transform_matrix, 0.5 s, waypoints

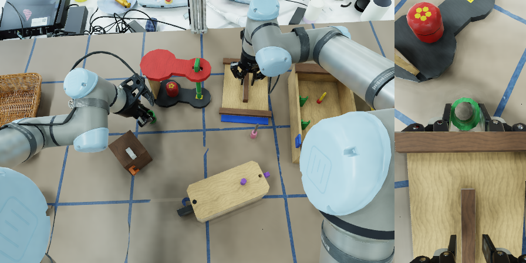R 709 -165 56, 1 0 -100, -13 -99 0, 34. L 595 186 48, 20 -33 -92, -86 -51 -1, 35. Camera 174 -3 817, 41 3 -91, -3 -100 -4
right matrix: 0.992 -0.128 0.005 0.709 -0.128 -0.992 -0.003 -0.165 0.006 0.002 -1.000 0.056; gripper: 0.034
left matrix: 0.468 -0.861 0.201 0.595 -0.795 -0.509 -0.328 0.186 0.385 -0.006 -0.923 0.048; gripper: 0.035

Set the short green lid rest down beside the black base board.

left matrix: 0.468 -0.860 0.205 0.594 -0.794 -0.511 -0.331 0.188 0.389 -0.008 -0.921 0.037; gripper: 0.051
